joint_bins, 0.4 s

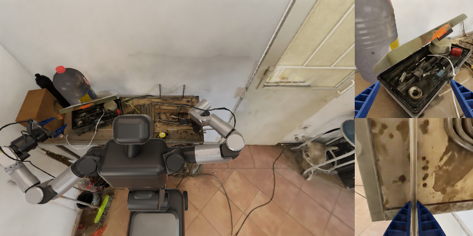R joints 44 -103 -62 -133 78 -82 42, 272 -348 57, 14 -1 -99, 99 -1 14, 8. L joints 42 57 75 -89 -39 -81 -26, 245 516 215, 85 -46 -24, -47 -88 0, 102. Camera -267 -208 1029, 55 -1 -84, -2 -100 0

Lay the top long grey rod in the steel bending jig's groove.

132 127 131 126 133 134 129 0 128 128 128 128 128 128 128 255
